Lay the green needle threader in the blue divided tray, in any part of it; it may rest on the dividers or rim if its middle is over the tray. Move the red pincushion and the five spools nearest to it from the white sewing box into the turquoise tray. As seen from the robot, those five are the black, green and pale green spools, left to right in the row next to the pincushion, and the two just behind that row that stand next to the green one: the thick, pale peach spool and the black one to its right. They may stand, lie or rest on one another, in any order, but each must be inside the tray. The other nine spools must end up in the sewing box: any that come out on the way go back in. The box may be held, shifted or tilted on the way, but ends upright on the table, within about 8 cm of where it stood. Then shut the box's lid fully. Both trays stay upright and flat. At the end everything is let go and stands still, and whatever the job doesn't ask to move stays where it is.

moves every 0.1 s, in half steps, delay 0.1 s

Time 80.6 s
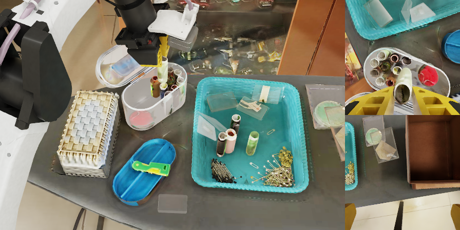C552 R606600336508588547598501481094 L497638394531595492463504407015

L621508441492470501500
L620512450494464500500
L614512450493460498500
L613514453494460496500
L615510452497460492500
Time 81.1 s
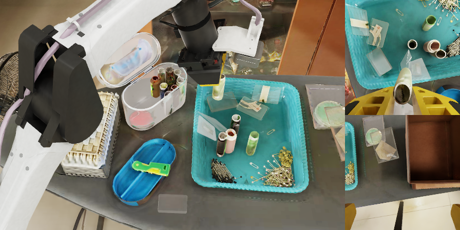C552 R606600336508588547598501481094 L524639382534594496476504403015

L614512450497460492500
L589530457495466498500
L566546470492470501500
L531566487490476508500
L508582497488484515500
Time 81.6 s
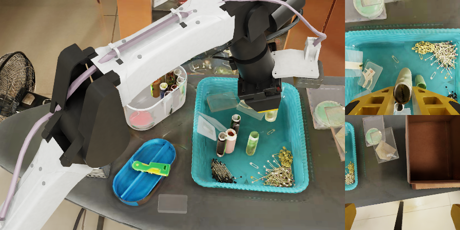C552 R606600336508588547598501481094 L546643373539592502492505400015

L494588500488488519500
L491586499490494519500
L491564499493496511500
L494542500498496505500
L492526496
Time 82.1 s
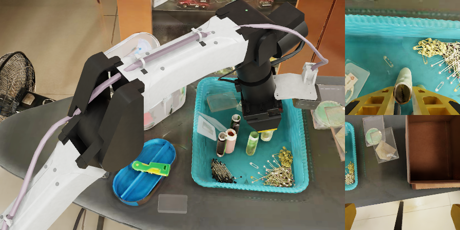C552 R606600336508588547598501481094 L546659373532595498497499400015

L490510495
L493496498
L493496498
L493496498
L493496498
L493496498
L493496498
L493496498
L493496498
L493496498
L495496498
L495496498
L493496498
L493496498
L493496498
L493496498
L493496498
L493496498
L493496498
L494496496
L494496496
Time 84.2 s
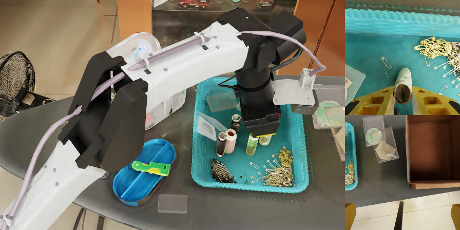C552 R606600336508588547598501481094 L546662373531595498498499400015

L493496498
L493496498
L493496498
L493496498
L493496498
L495496498
L495496498
L493496498501500502514
L493496498501500502510
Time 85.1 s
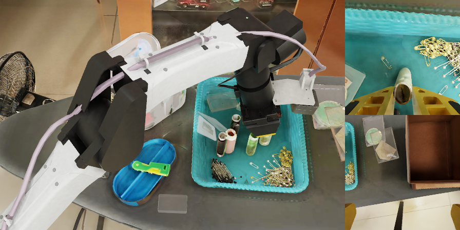C552 R606600336508588547598501481094 L546662373531595498498498400018

L495494498
L497490499
L497490499
L497488499
L497490499
L497464499501500497500
L497436499502500495500
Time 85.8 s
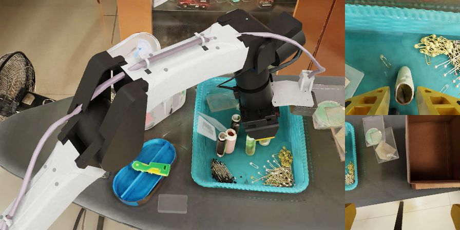C552 R606600336508588547598501481094 L545663373530596498498498400025

L501412504507500489500
L509400512513500483500
L473408525516514490540
L441406543522530496540
L411412571530544502539
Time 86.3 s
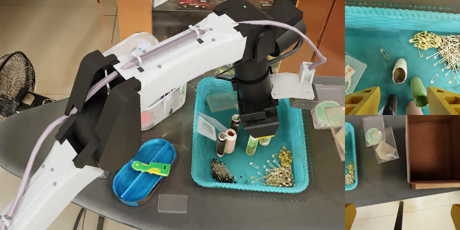C552 R606600336508588547598501481094 L542656372529596497496498400055

L393422588536552504520
L385434588536560510510
L380448580534564517500
L381460577532568523500
L382460579533570520500
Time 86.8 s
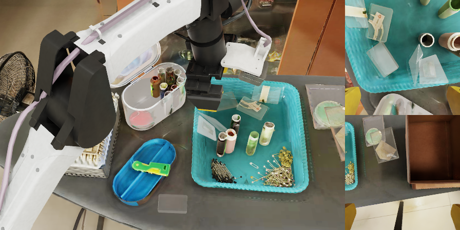C552 R606600336508588547598501481094 L520649388520598503468510406085

L390466578528570520500
L392478571525568521500
L427496550516552515500
L457520528509536512500
L482518509505522507500
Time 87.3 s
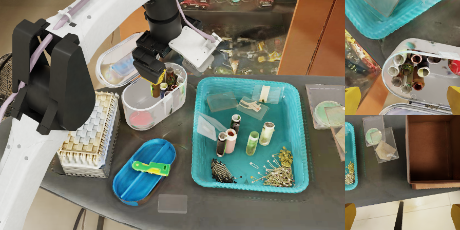C552 R606600336508588547598501481094 L500648402511599510438514423085

L490506497501514504500
L495488498503508501500
L497480499504506499500
L498478501504504499500
L498478501504504499500
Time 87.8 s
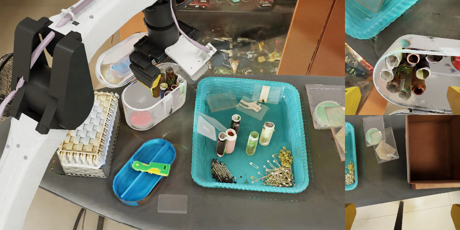C552 R606600336508588547598501481094 L499652403508599508433512427085

L498478501504504499500
L498478501505504496500
L499478503505504496500
L497478499
L497476499
L497476499
L497476499
L497476499
L497474499
L497474499
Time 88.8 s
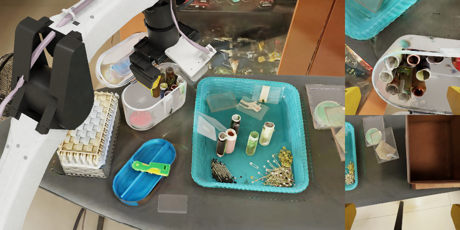C552 R606600336508588547598501481094 L499653403508599508433512427085

L497472499503504497500
L497472499503504497500
L498472501505504496500
L499472503505504496500
L498472501
L498472501503504497500
L499472503505504496500
L499472503505504496500
L499474503505504496500
L498474501505502496500
L498474501
L498474501
L498474501
L498480501504502499500
L498486501502502499500
L500490500
L500496500500502500500
L500502500499502503500
L500508500
L503512501499502503500
L500520500495502504500
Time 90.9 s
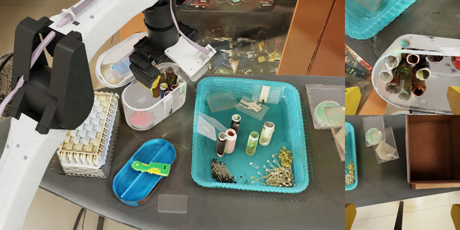C552 R606600336508588547598501481094 L499653403508599508433511427085

L500522500495502504500
L501524502495502504500
L500520500
L501518502497502503500
L500522500495502504500
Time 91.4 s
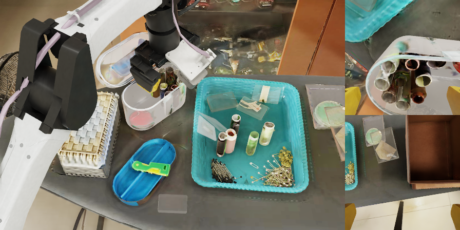C552 R606600336508588547598501481094 L499656403506600506432509427085

L500526500495502504500
L500526500496502506500
L498522501
L499518503
L499520498497502503500
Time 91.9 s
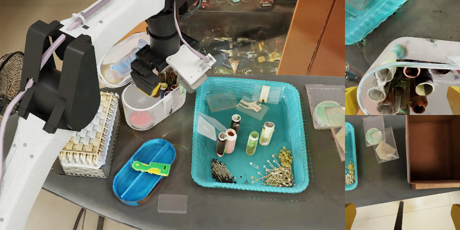C552 R606600336508588547598501481094 L498660403504600505432506427085

L499526498495502504500
L499532496493502505500
L499536496493502505500
L499532498495502504500
L499528498495502504500
L497532497495502504500
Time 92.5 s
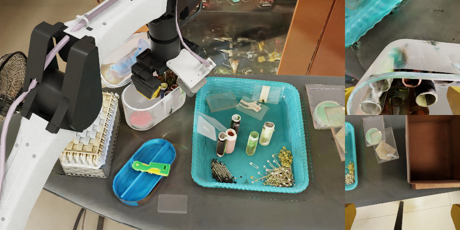C552 R606600336508588547598501481094 L498663403503600503432504427085

L497532497493502505500
L496530495493502505500
L496532495495502504500
L497528497
L495530493495502504500
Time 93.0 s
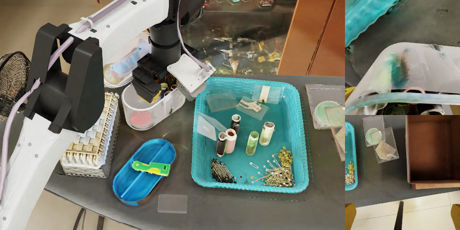C552 R606600336508588547598501481094 L498667403501600502432502427085

L495524493495502504500
L497522497495502504500
L496528495495502504500
L496532495495502504500
L496526495495502504500
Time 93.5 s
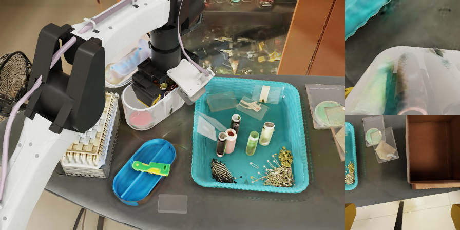C552 R606600336508588547598501481094 L498670403501600501432501427085

L495522493495502504500
L496520495495502504500
L495520493495502504500
L496520495495502504500
L498518494
L498518494
L499514496
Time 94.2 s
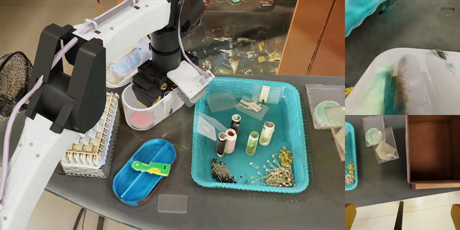C552 R606600336508588547598501481094 L497671403500600500432500426085

L499512498
L499512496
L499512496
L499512496
L499512496
L499512496
L499512496
L499512498
L499512496
L499512496
L499512496
L499512496
L499510498
L499510496
L499510498
L499508498
L499506498
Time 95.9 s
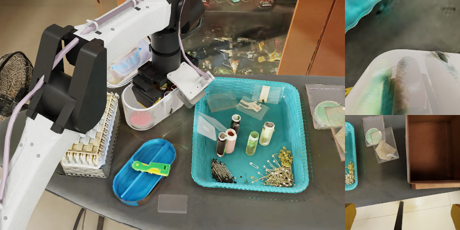C552 R606600336508588547598501481094 L497672403499600500432499426085

L505508502
L510508509
L516508515502502499495
L519504517507502495495
L517500513507502495493
L517500511507502495493
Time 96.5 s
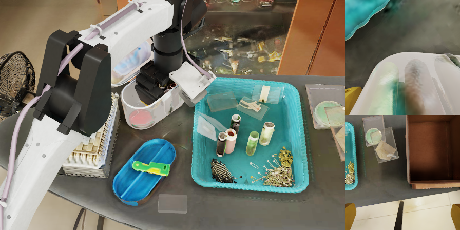C552 R606600336508588547598501481094 L499673404499600500432499427079

L513500508503502497493
L510502503502502499493
L508502504502502499493
L507502502502502499493
L506502500500502500493
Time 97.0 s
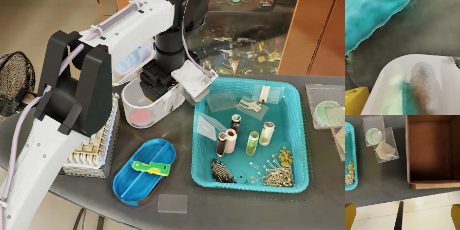C552 R606600336508588547598501481094 L500673406501600502432502427066

L506502500500502500493
L506502500500502500493
L507502502502502499493
L507502502502502499493
L506502498500502500493
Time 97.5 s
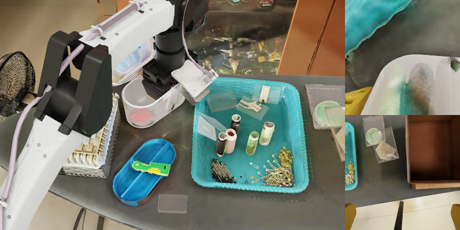C552 R606600336508588547598501481094 L500673406501600502432502427053

L506502498500502500493
L506502498500502500493
L506502498500502500495
L506502498500502500493
L506502498499502498495
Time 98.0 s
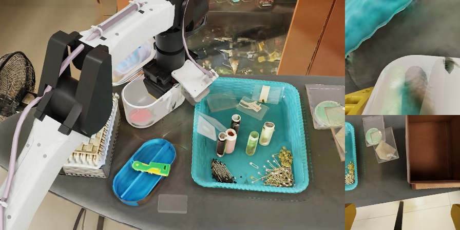C552 R606600336508588547598501481094 L500673406501600503432502427047

L504502499499500498495
L504502499499500498506
L504502499
L504502499
L504502499
L504502499
L504502499
L504502499
L504502499
L504502499
L504502499
L504502499
L504502499
L504502499
L504502499
L504502499
L504502499
L504502499
L504502499
L504502499
L504502499
L504502499
L504502499
L504502499
L504502499
L504502499
L504502499
L504502499
L507476502506500494500
L509450507513500489500
L510426509520500484500
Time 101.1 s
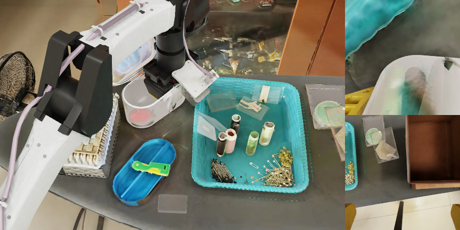C552 R606600336508588547598501481094 L500673406501600504432503427046

L513404512524500483500
L512388510525500482500
L512380509527500482500
L527380505529500479500
L540382498528502477500
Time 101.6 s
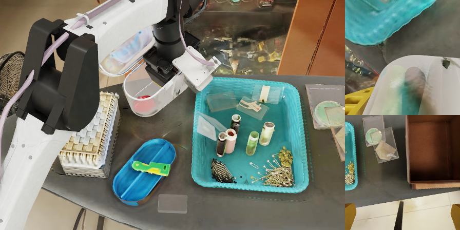C552 R606600336508588547598501481094 L503661409510598518432520429046

L560388491527504475500
L573394484527506473500
L581396481528506471500
L582396479528504471500
L582398479528506471500
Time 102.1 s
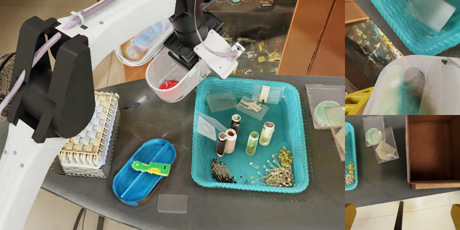C552 R606600336508588547598501481094 L518647409526590534433542439046

L582402481530508470500
L583414483533510469500
L583424483535512468500
L583430483536514470500
L583432483537516472500
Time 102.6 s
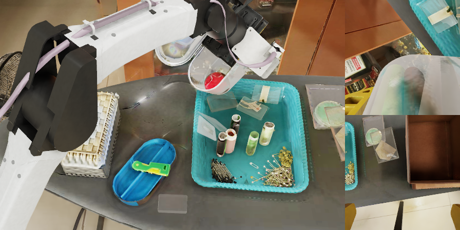C552 R606600336508588547598501481094 L540638407548573549440568457046

L579434482539516473500
L573440480542516474500
L556454478540512475500
L539464479538508476500
L529470481536506476500
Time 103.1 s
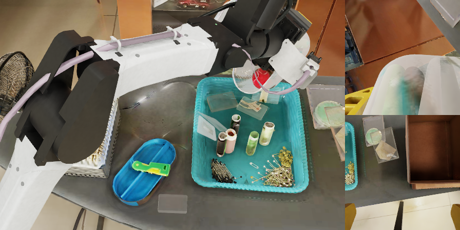C552 R606600336508588547598501481094 L560633404568545557455588484046

L525468482538506476500
L520472480535504474500
L515490477532504478500
L503510480525500482500
L496524484522498484500
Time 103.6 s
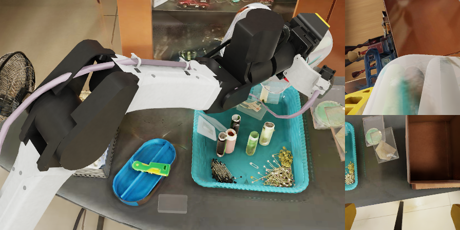C552 R606600336508588547598501481094 L567626399579511560478597511046

L491528486518498485500
L488524485517498483500
L487518488516496486500
L489516487514496486500
L488514491513496489500
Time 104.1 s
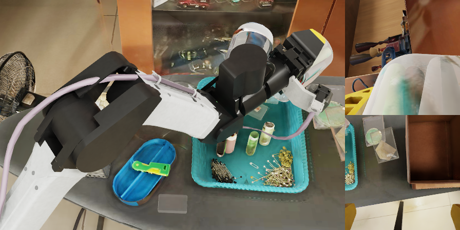C552 R606600336508588547598501481094 L567629395580489559494597525046

L487512494511496490500
L488508496509496490500
L488506496509496490500
L490502497508496493500
L492504496506496494500
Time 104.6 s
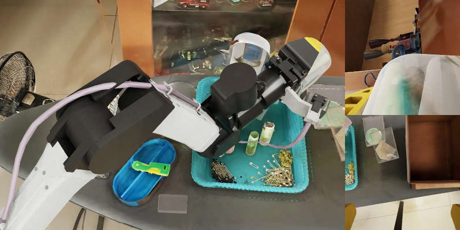C552 R606600336508588547598501481094 L566629393578476558504594533046

L492500496506496494500
L490498497508496493500
L490494497508496493500
L489492498508496493500
L489490498507496491500
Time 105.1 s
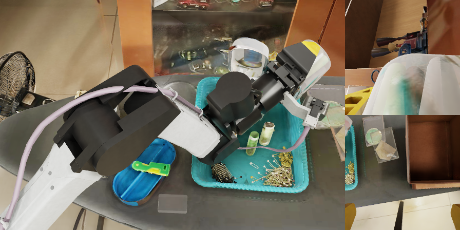C552 R606600336508588547598501481094 L565629392577469556510592538046

L490488497507496491500
L490490497507496491500
L490486497507496491500
L491488499506496494500
L494488502503496497500
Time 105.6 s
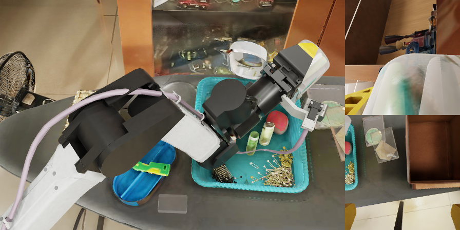C552 R606600336508588547598501481094 L564628391575461554516589542046

L495490504
L495490504
L495490504
L495490504
L495490504
L497490503
L497490503
L498490501
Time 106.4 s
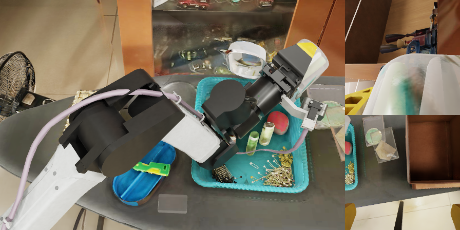C552 R606600336508588547598501481094 L563627391574461555516589543046

L498492501
L498492501
L500492500
L498492501
L498492501
L500492500
L500492500
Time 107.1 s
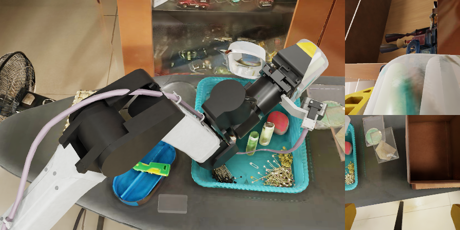C552 R606600336508588547598501481094 L563627391574461555515589543045

L500492500
L500490500
L500492500
L500492500
L500492500
L500492500
L500492500
L500492500
L500492500
L500492500
L500492500
L500492500
L500492500
L500492500
L500492500
L500492500
L500492500
L500494500
L499494498
L498496501
L498496501
L499496498
L499496498
L499496498
L498496501
L509486512488500515500
L520474525477498532500
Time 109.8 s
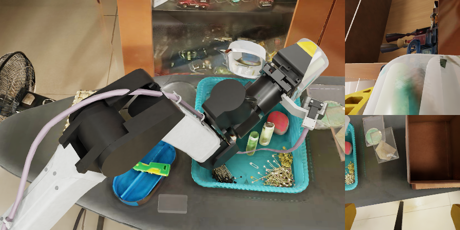C552 R606600336508588547598501481094 L564628391574463556514590542046

L515448529471498536500
L502410529475498530500
L490402531475496526500
L480418533471494525500
L462444537466490525500
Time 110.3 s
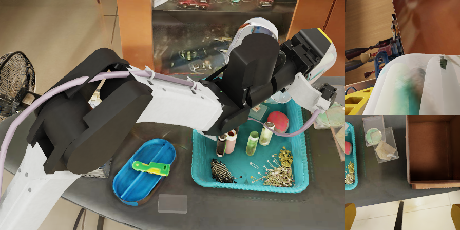C552 R606600336508588547598501481094 L568628396579506560479596518046

L453458540463488526500
L448464538463486526500
L445460535462486524500
L431460533464484519500
L421468535464482519500
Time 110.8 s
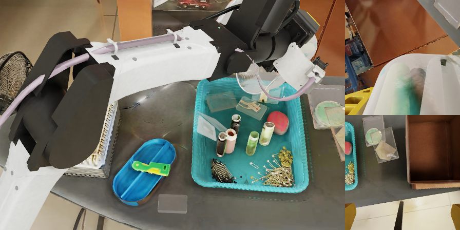C552 R606600336508588547598501481094 L559628401566548558450585487045

L403496531463478520500
L393514528462476518500
L389538521459476521500
L387538517457474522500
L399538522464478517500
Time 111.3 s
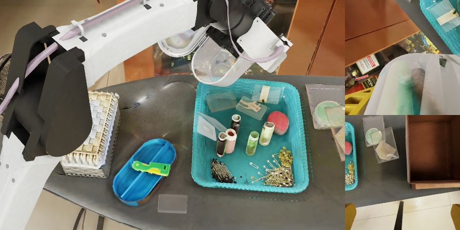C552 R606600336508588547598501481094 L537628404544575550437565458045

L408558523466480517500
L415590518464486519500
L419604517464488519500
L420604514467490520500
L419604510467492520500
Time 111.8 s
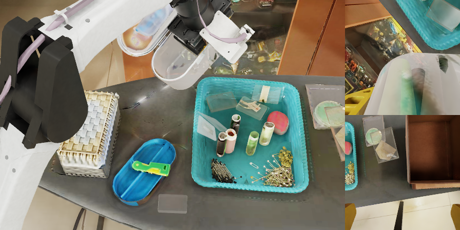C552 R606600336508588547598501481094 L518635408528588539436547440045

L420608508468494522506
L423614505466496523500
L439614497465498521500
L459606493468500518500
L476592492473502514500
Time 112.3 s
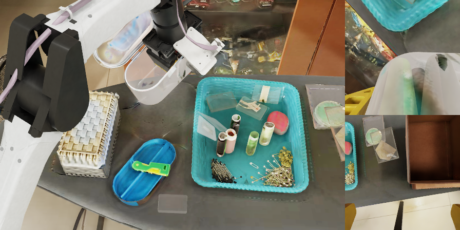C552 R606600336508588547598501481094 L503651410513596524434526430044

L483586489474502511500
L483578487476500511500
L481576490478500510500
L481570490477498508500
L481566490479498507500
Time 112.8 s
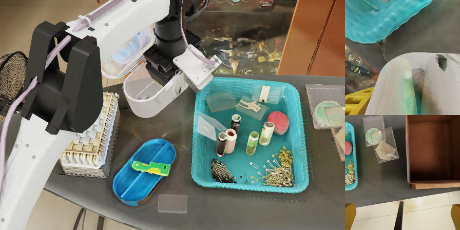C552 R606600336508588547598501481094 L502663409506599514432514428045

L481564490481498507500
L481564488479498507500
L483550487483498506500
L484542491487498505500
L484536491488498502500
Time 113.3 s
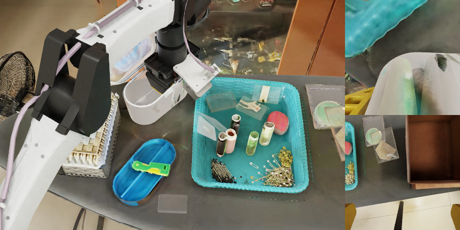C552 R606600336508588547598501481094 L501669408502600509431508428044

L483536489486498503500
L483536489486498503500
L484534491488498502500
L484534491488498502500
L483534489486498503500
L483534489486498503500
L484534491488498502500
L483534489488498502500
L483534489486498503500
L483534487487498505500
L485534488488498502500
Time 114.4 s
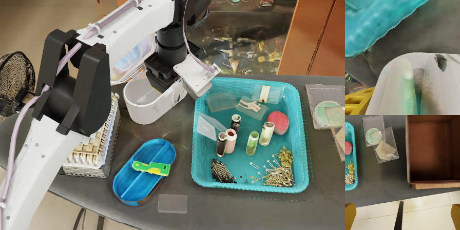C552 R606600336508588547598501481094 L501669408502600509431508428044

L483534489488498502500
L483534487486498503500
L482534485487500505500
L483534487486498503500
L483534487486498503500
L483534487486498503500
L483534489488498502500
L485534488488498502500
L482534485487498505500
L482534485487498505500
L483534487486498503500
L483534487486498503500
L483534487486498503500
L483534489486498503500
L483534489488498502500
L485534488488498502500
L483534487487498505500
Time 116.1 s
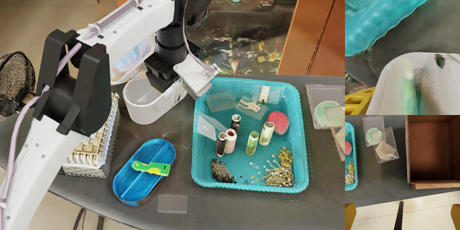C552 R606600336508588547598501481094 L501669408502600509431508428043

L482534485487498505500
L483534487486498503500
L484534486488498502500
L483534487486498503500
L482534485487498505500
L483532487486498503500
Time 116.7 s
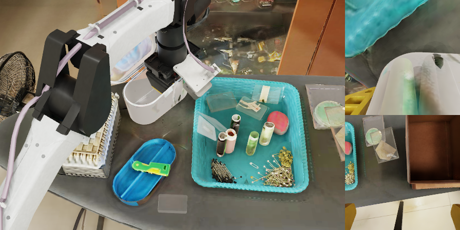C552 R606600336508588547598501481094 L501669408502600509431508428043

L485532488488498502500
L485532488488498502500
L483532487486498503500
L482534485486498503500
L485532488488498502500
L484534486486498503500
L483534487486498503500
L484532486486498503500
L485532488488498502500
L485532488488498502500
L484534486486498503500
L483534487486498503500
L485532488488498502500
L485532488488498502500
L484534486486498503500
L484534486486498503500
L484534486488498502500
L485532488488498502500
L484534486486498503500
L484532486486498503500
L485532488488498502500
L486532490488498502500
L484532486486498503500
L484532486488498502500
L486532490488498502500
L484534486486498503500
L485532488488498502500
L486532490488498502500
L484532486486498503500
L485532488488498502500
L486534490488498502500
L484534486486498503500
L484534486488498502500
L485534488488498502500
L484536486486498503500
L484534486486498503500
L484534486488498502500
L485534488488498502500
L484534486486498503500
L484534486486498503500
